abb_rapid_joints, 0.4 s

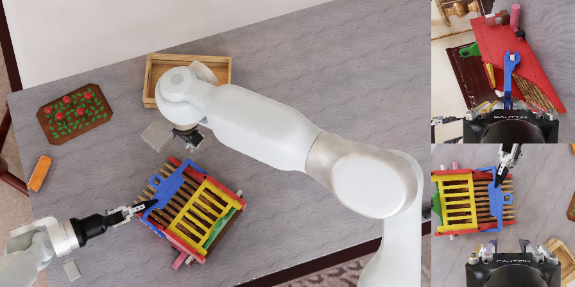R joints 55 79 -95 68 38 -9 -69, 581 -15 274, 7 5 -100, 82 56 9, 41. L joints -31 -47 113 -76 42 -14 -60, 497 78 155, 19 -97 -17, 27 22 -94, 10. Camera 164 15 1458, 32 -8 -95, -25 -97 0
T_ROB_R: MoveAbsJ [55.2,78.5,-94.8,68.1,37.5,-9.4,-68.5], vmax, fine, tool0;
T_ROB_R: g_MoveTo 41.4;
T_ROB_L: MoveAbsJ [-31.5,-46.6,112.8,-76.0,42.5,-14.2,-60.1], vmax, fine, tool0;
T_ROB_L: g_MoveTo 9.9;

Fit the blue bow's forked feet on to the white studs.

T_ROB_R: g_MoveTo 42.1;
T_ROB_L: MoveAbsJ [-34.7,-45.4,113.6,-79.8,45.3,-10.3,-56.0], vmax, fine, tool0;
T_ROB_L: g_MoveTo 0.0;
